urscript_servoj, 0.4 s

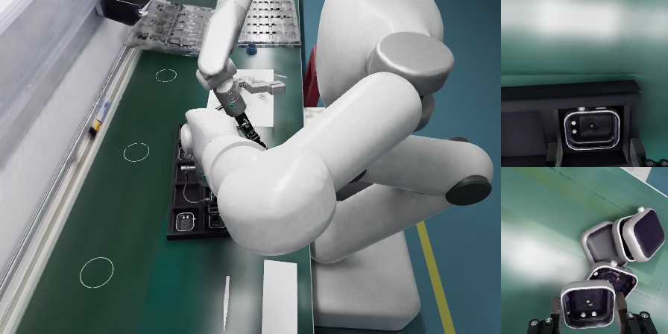R joints 84 20 -119 -92 -15 -50 46, 235 -28 56, -41 7 -91, -47 83 28, 43. L joints -91 46 123 -108 20 -16 -57, 322 200 57, -1 0 -100, -14 99 0, 61. Camera 199 689 818, 5 -64 -77, -100 -8 0
servoj([1.4683, 0.3433, -2.0702, -1.6083, -0.2694, -0.8731, 0.8104]) # right
rq_move(99) # right
servoj([-1.5819, 0.7967, 2.1515, -1.8888, 0.3519, -0.2794, -1.0012]) # left
rq_move(35) # left

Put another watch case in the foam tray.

servoj([1.5494, 0.3267, -2.0728, -1.6072, -0.1316, -0.8124, 0.8791]) # right
rq_move(152) # right
servoj([-1.6043, 0.8090, 2.1441, -1.9040, 0.3385, -0.2887, -1.0148]) # left
rq_move(38) # left
